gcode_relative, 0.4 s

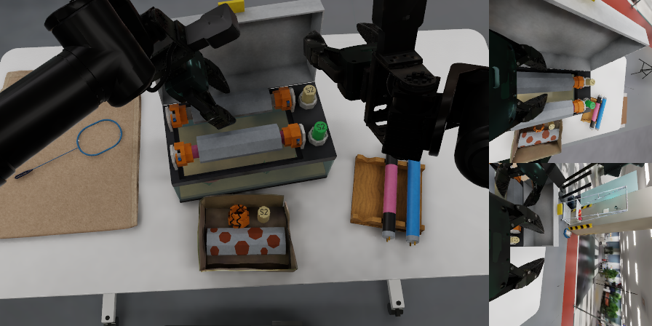R 609 -145 309, 89 14 -44, 15 -99 -1, 66. L 580 29 139, 6 -49 -87, -99 -16 2, 63. Camera 152 5 824, 41 0 -91, -2 -100 -1

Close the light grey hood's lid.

T1 G91 G1 X6.2 Y29.4 Z0.8 A0.0 B0.0 C0.0 S66.8
T2 G91 G1 X-15.0 Y33.6 Z39.5 A0.0 B0.1 C-0.1 S64.1
